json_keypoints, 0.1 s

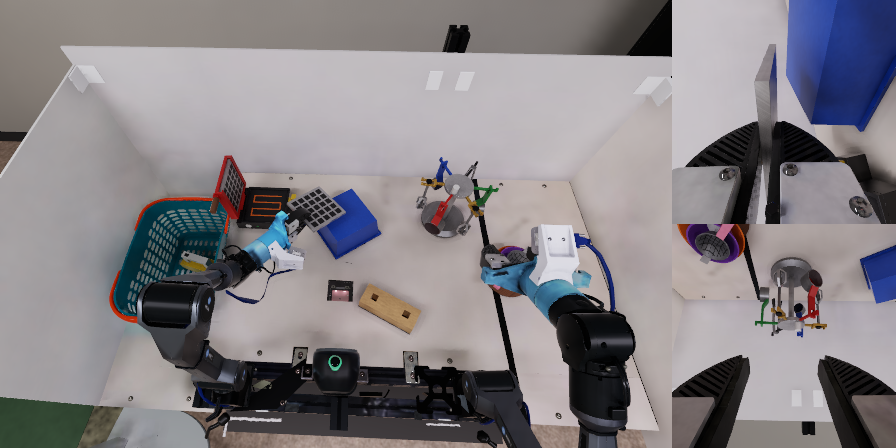R 208 -286 483, 77 -2 -63, 1 100 -2, 63. L 395 137 284, 77 -60 -23, -15 18 -97, 8. Camera -89 29 1077, 50 3 -86, 4 -100 -1
{"right": {"points": [115.1, -283.5, 558.3, 207.8, -327.2, 483.2, 208.4, -243.8, 481.8]}, "left": {"points": [302.9, 208.6, 311.7, 393.1, 139.5, 270.7, 397.3, 134.5, 297.9]}}

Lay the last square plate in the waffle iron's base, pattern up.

{"right": {"points": [115.0, -283.7, 558.2, 207.8, -327.5, 483.2, 208.4, -243.5, 481.8]}, "left": {"points": [289.5, 243.2, 307.0, 397.4, 198.8, 277.0, 399.6, 195.4, 296.6]}}
